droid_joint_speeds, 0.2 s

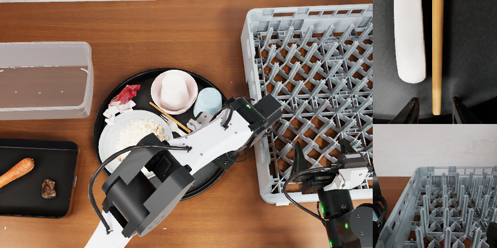R joints 0 0 1 -4 -4 2, 245 -235 182, 100 7 -6, 7 -100 -3, 94. L joints -50 127 95 -61 -9 -102, 283 -47 22, 8 13 -99, 78 -62 -2, 29. Camera 24 43 888, 36 -1 -93, -2 -100 0

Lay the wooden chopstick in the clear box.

[0.00, 0.00, 0.00, 0.00, 0.00, 0.00, 0.00, 0.00, 0.00, -0.08, 0.11, 0.00, 0.01, 0.69]
